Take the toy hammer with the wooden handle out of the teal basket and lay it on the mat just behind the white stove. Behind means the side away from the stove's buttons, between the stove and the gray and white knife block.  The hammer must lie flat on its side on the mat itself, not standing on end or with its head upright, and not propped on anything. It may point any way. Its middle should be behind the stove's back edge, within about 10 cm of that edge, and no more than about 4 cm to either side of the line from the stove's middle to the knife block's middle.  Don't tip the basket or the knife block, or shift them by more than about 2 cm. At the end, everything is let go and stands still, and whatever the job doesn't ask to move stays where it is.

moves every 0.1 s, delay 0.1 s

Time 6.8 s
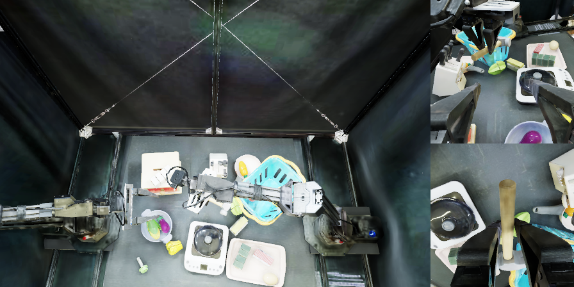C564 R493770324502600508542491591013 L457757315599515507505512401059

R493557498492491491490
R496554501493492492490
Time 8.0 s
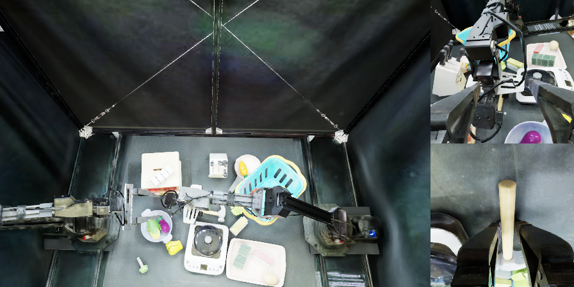C564 R491809321523597496520500598014 L457757315599515507505512401059

R501497505499501501514
R500497501
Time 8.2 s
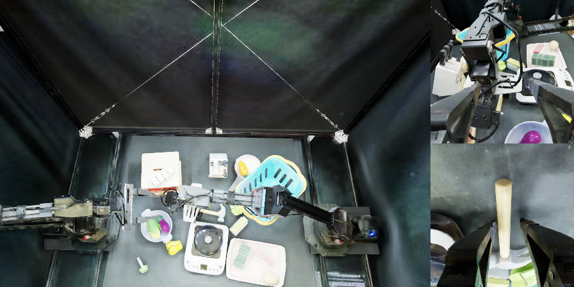C564 R491809322522597495521500598028 L457757315599515507505512401059

R500497500
R501497500
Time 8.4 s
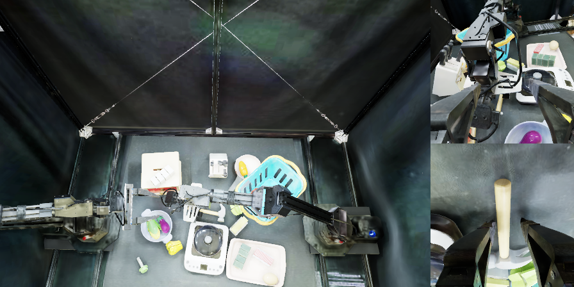C564 R491809322522597495521500598029 L457757315599515507505512401059

R501497500
R501497501
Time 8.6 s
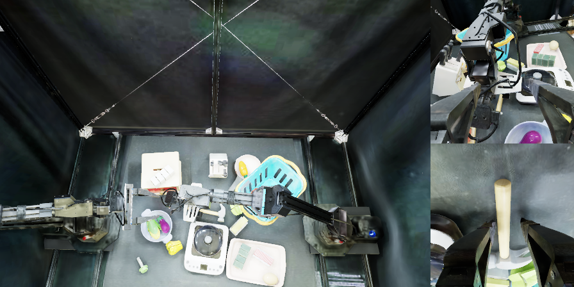C564 R491809322522597495521500598029 L457757315599515507505512401059

R500497499
R501497501
R500497499
R501497501
R500496500
R500496500
R501497501
R500497501
R500497501
R501497501
R501497500
R501497500
R501487500500500501506
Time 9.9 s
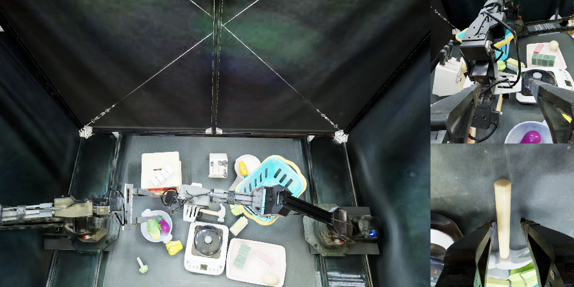C564 R491809322522597495521501598029 L457757315599515507505512401059

R501477501501500503506
R504460499502500509514
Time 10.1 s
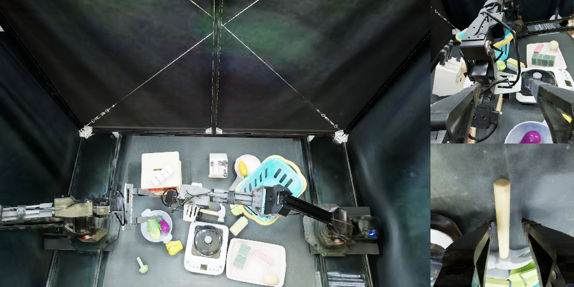C564 R491809322522597495521501598033 L457757315599515507505512401059

R505443499504500517511
R508435497505500521516
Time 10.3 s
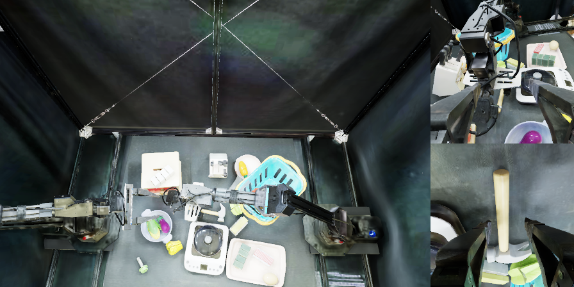C564 R492804322518598495521501598041 L457757315599515507505512401059

R513437497505500522511
R515448496504500516511
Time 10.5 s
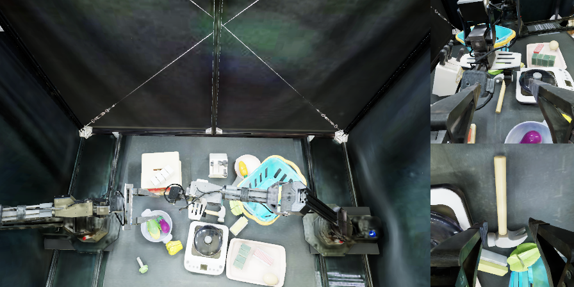C564 R493794322505600498521501598051 L457757315599515507505512401059

R514458495502500510506
R509474497501500505500
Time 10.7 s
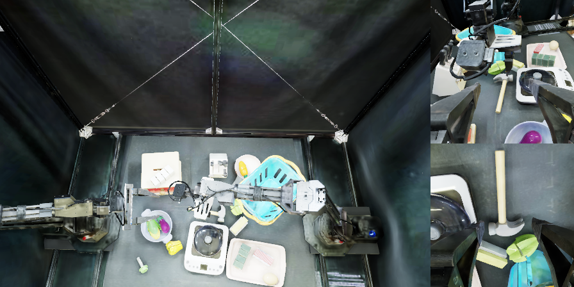C564 R495786321496600500520501598057 L457757315599515507505512401059

R505485498
R502491499
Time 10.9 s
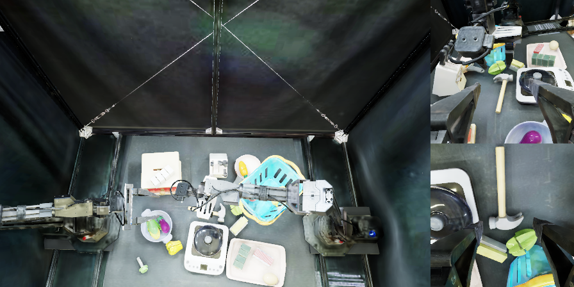C564 R497783321494600500520501598059 L457757315599515507505512401059

R502493500
R501491499
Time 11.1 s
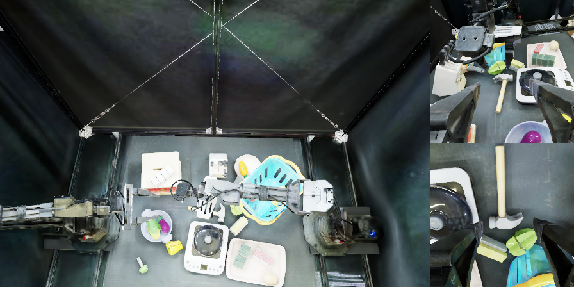C564 R497783321494600500520501598059 L457757315599515507505512401059

R501491500
R501493499
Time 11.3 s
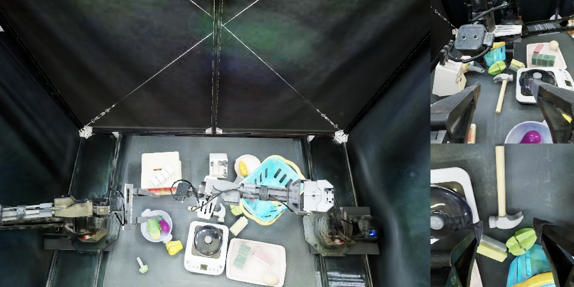C564 R497782321493600501520501598059 L457757315599515507505512401059

R501496499
R501498499
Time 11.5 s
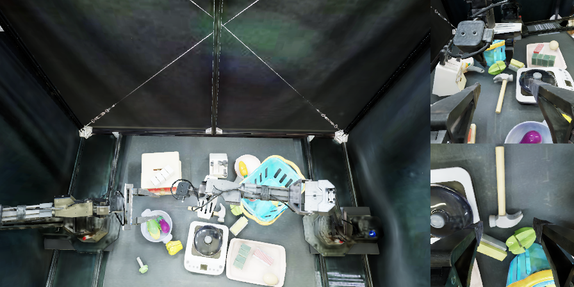C564 R497781321493600501520501598059 L457757315599515507505512401059

hold
hold
